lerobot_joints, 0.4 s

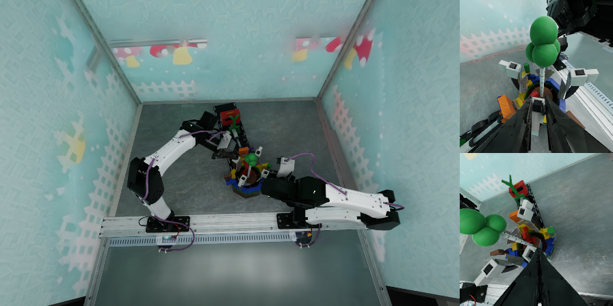R joints 78 49 56 -68 45 76, 154 -158 229, 76 17 -63, -4 -95 -30, 0. L joints -33 99 84 -53 61 67, 236 -19 220, -32 -84 -45, -93 37 -4, 19. Camera -148 6 953, 48 0 -88, -2 -100 -1
{"right_j1.pos": 77.7, "right_j2.pos": 49.3, "right_j3.pos": 55.7, "right_j4.pos": -68.3, "right_j5.pos": 44.9, "right_j6.pos": 76.1, "right_grip.pos": 0, "left_j1.pos": -32.6, "left_j2.pos": 99.3, "left_j3.pos": 84.2, "left_j4.pos": -53.1, "left_j5.pos": 60.7, "left_j6.pos": 67.5, "left_grip.pos": 20}

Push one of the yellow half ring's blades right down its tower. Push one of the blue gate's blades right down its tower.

{"right_j1.pos": 77.8, "right_j2.pos": 49.3, "right_j3.pos": 54.6, "right_j4.pos": -70.1, "right_j5.pos": 42.8, "right_j6.pos": 76.2, "right_grip.pos": 0, "left_j1.pos": -31.6, "left_j2.pos": 100.3, "left_j3.pos": 83.9, "left_j4.pos": -54.5, "left_j5.pos": 59.8, "left_j6.pos": 68.2, "left_grip.pos": 20}
